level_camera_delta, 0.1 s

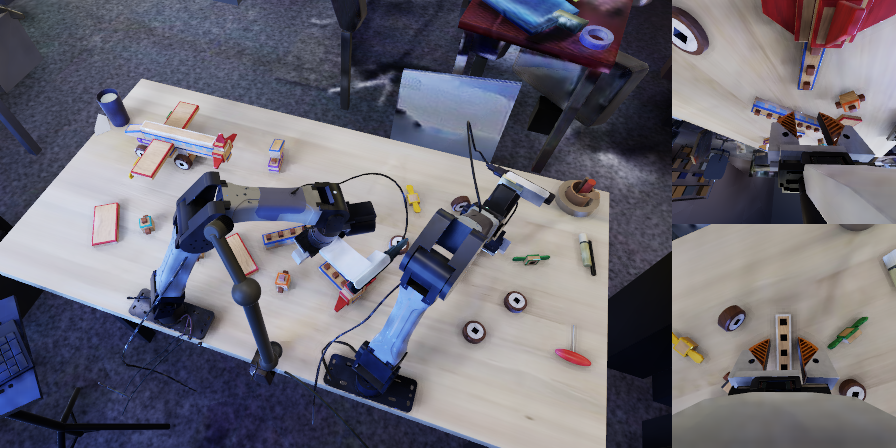R 386 1017 600, 29 87 39, 79 0 -61, 56. L -53 963 545, -18 94 28, -76 5 -65, 50. Camera 1037, 0 85 53, 100 0 0

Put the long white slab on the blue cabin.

R500500500500500500501 L500500500500500500501
